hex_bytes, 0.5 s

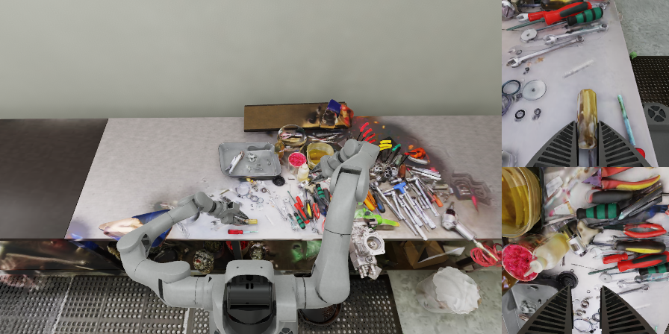R 298 1212 709, -34 92 17, 4 19 -98, 36. L -49 1404 549, 64 77 1, 0 1 -100, 25. Camera 1429, -1 84 53, 100 2 0

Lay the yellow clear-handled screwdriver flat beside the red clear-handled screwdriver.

800800800800800800B117FF7FF80F7F78037E9AAD
